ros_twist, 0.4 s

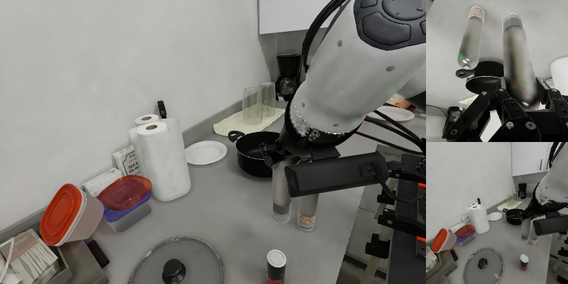R 406 207 275, 42 -41 -81, 70 71 0, 46. Camera 250 595 549, 60 -65 -46, -77 -63 -11

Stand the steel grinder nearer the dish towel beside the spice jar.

twist: {linear: {x: -0.031, y: 0.004, z: -0.099}, angular: {x: 0.00, y: 0.01, z: 0.00}}
gripper: {position: 0.005}
